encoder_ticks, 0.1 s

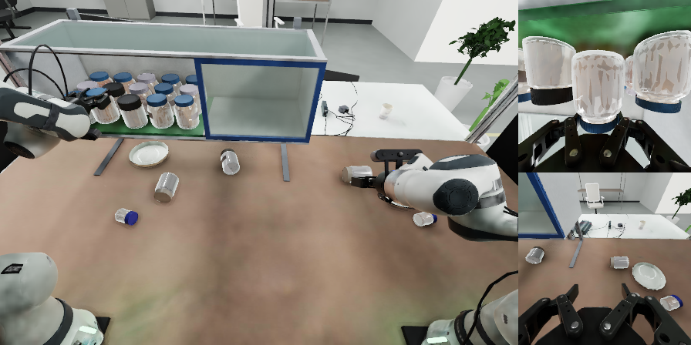R joints 20 -31 7 -164 -86 163 104, 405 -329 260, 75 -1 -66, 3 -100 4, 88. L joints 16 -1 -4 -133 -154 136 -20, 684 618 384, 99 -10 -2, 10 100 -1, 70. Camera -144 34 822, 71 -1 -71, 2 -100 3
2276,1698,2133,177,1066,3903,3231,88,2228,2037,1999,535,299,3597,1823,70

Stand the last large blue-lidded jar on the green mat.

2276,1698,2133,177,1066,3903,3231,88,2229,2038,1999,539,284,3604,1837,60
